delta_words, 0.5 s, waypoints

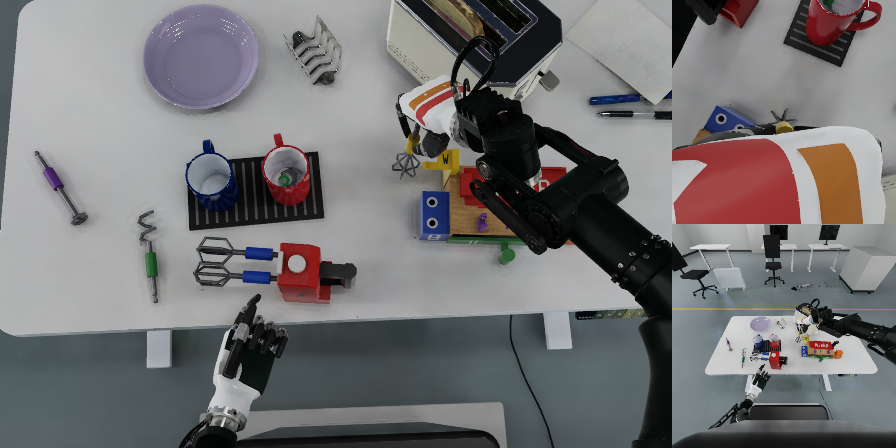R 109 919 371, -32 93 -17, -47 0 88, 16, tips -49 112 194, -57 151 212, -55 106 159, -75 108 152, -96 111 146. L -115 968 147, 3 -50 87, 6 87 49, 31, tips 34 110 189, 39 174 197, 42 129 142, 58 138 132, 77 146 123. Camera 1075, 0 97 26, 100 0 0

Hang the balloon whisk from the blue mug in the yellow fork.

R right 1 down 21 near 2 tipright 1 close 16t500499500i500500500 L right 2 up 1 tipaway 0 close 3t500500500i500500500
